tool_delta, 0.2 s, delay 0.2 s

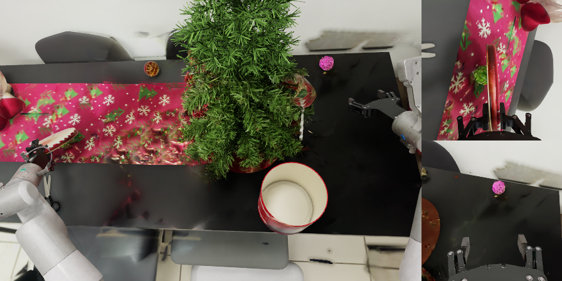R 332 682 403, -20 56 81, 97 -1 24, 71. L -567 733 316, -31 64 70, -26 -77 59, 15. Camera 856, -10 91 41, 99 11 0

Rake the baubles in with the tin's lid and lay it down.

L493549484500499502485
